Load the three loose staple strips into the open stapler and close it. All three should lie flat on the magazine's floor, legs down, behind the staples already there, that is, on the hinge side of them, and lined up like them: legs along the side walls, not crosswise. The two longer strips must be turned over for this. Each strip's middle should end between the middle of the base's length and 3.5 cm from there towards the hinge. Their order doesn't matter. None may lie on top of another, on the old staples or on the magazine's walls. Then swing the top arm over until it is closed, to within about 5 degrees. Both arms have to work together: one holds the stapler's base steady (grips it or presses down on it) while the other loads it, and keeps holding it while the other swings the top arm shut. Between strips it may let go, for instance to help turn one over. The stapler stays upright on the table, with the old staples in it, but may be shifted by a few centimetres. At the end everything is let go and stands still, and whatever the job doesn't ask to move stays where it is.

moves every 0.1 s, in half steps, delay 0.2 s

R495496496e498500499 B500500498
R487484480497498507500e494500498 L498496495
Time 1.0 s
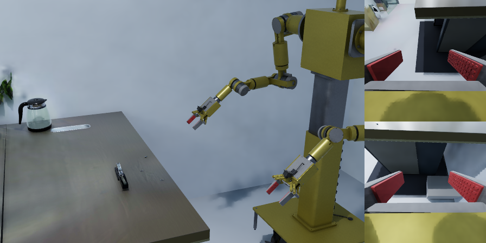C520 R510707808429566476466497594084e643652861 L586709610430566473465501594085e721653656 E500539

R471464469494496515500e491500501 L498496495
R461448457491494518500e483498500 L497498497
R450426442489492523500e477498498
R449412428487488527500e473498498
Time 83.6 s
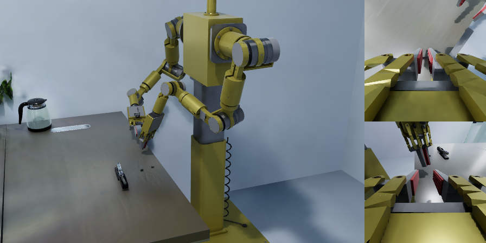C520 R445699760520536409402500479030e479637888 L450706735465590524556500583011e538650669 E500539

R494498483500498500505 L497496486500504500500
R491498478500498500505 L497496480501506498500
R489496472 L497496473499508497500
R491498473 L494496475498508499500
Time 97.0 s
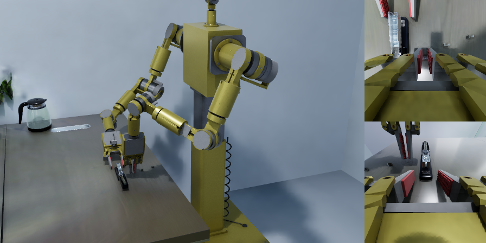C520 R425712692527540412404500471048e446650825 L444710678490594533595499531011e520650623 E500539

hold
hold
R500502500500500500468
R500502500500500500468
R500500500500500500478
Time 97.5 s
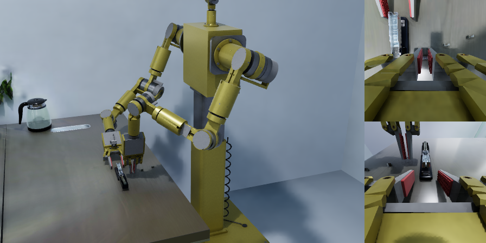C520 R425712692527540412404500471044e446650825 L444710678490594533595499531011e520650623 E500539

R500500500500500500489
R500502500500500500489
R500502500500500500489
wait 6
L500502500
L500504500
L500506500
L500506500
L500506500
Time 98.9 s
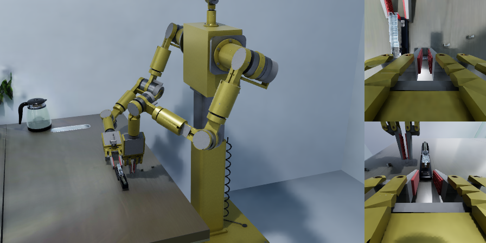C520 R425712692527540412404500471028e446650825 L444710678490594533595499531011e520650623 E500539

L500504500
L500504500498500499506
L500506500498500499506
L500504500500500500505
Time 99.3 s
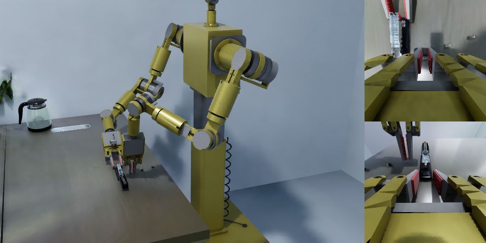C520 R425712692527540412404500471028e446650825 L443711678490594533595499531011e520650623 E500539

L502502501500500500511
L500502500500500500511
L500502500500500500508
hold
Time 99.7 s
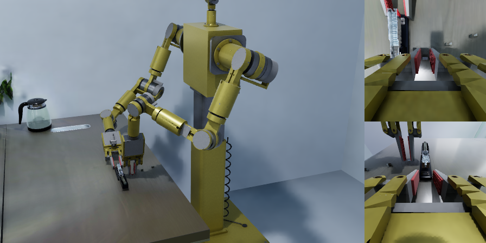C520 R425712692527540412404500471028e446650825 L443711677490594532595499531017e520650623 E500539

L500504500
L501504498
L500504500
L500506500
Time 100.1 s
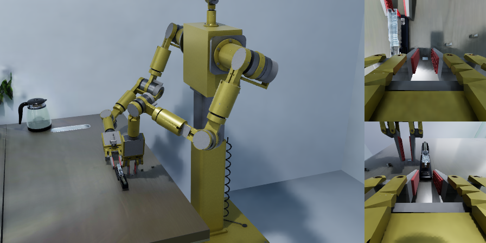C520 R425712692527540412404500471028e446650825 L443712678490594532595500531025e520650623 E500539

L500506500
L500504500
L500506500
L500506500
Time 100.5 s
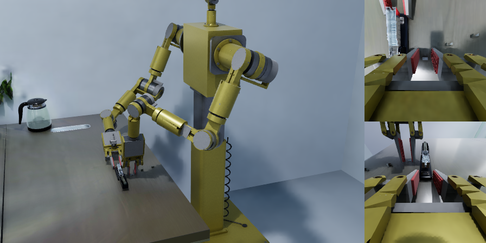C520 R425712692527540412404500471028e446650825 L443712678490594532595499531025e520650623 E500539

L500504500
L500500500
hold
hold
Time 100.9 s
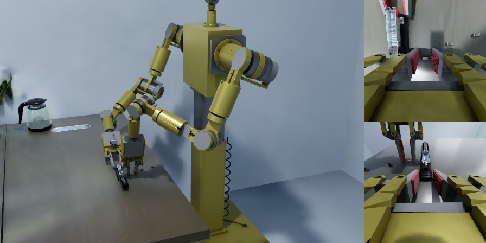C520 R425712692527540412404500471028e446650825 L443713678490594533595500531025e520650623 E500539

L500498500
L500496500
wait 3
L503500499496500499500
L502498501492500497500
L497498501496500499483
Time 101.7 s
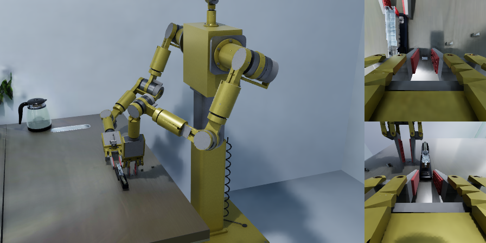C520 R425712691527540412404500471028e446650825 L444713677490594532595500531025e520650623 E500539

L500500500498500499483
L500500500500500500490
hold
hold
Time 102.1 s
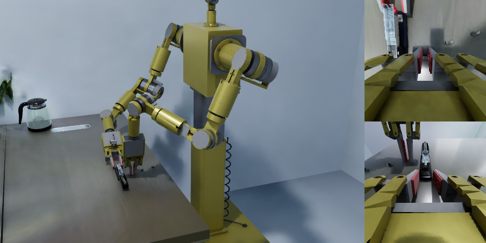C520 R425712691527540412404500471028e446650825 L444713677491595530595499531011e519649624 E500539

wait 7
L494476498
L488452498
L479448499
L473452498
L473474498
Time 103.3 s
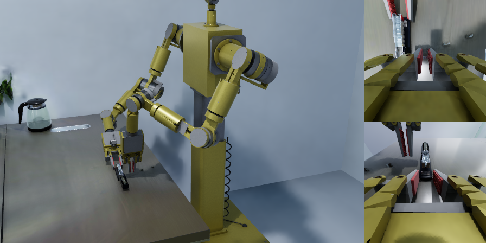C520 R425712691527540412404500471028e446650825 L443707677491595529595499531011e516647624 E500539

L477494498
L483500500500502500500
L485500499
L485500499
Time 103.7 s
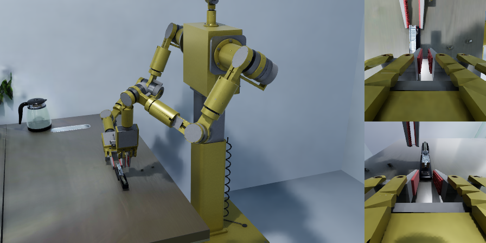C520 R425712691527540412404500471028e446650825 L438702676491595529595499531011e512643624 E500539

L490500498
L490500498
L490500498
L489500500
